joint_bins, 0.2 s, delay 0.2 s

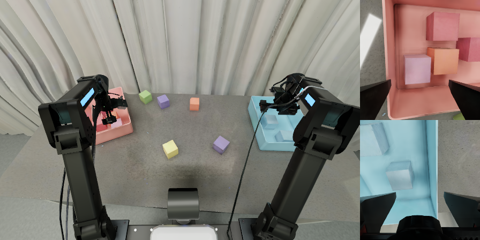R joints -23 134 113 -51 -4 -13, 489 -448 159, 30 -4 -95, 17 98 1, 81. L joints 11 138 117 -59 -9 78, 494 376 154, 14 20 -97, 90 38 21, 83. Camera -1 2 759, 60 1 -80, -1 -100 -2

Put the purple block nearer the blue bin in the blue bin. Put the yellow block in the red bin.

144 118 108 126 134 162 254 111 115 104 133 136 107 254
